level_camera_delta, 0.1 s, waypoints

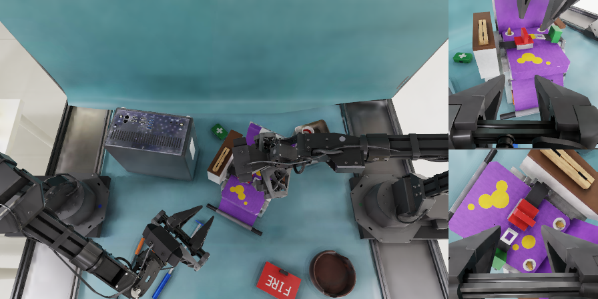R 75 665 238, -38 92 9, -14 -15 98, 46. L -51 669 133, 64 22 73, 75 0 -66, 34. Camera 860, 0 91 42, 100 0 0

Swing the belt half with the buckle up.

R495496502493539519502 L500500500499500499501
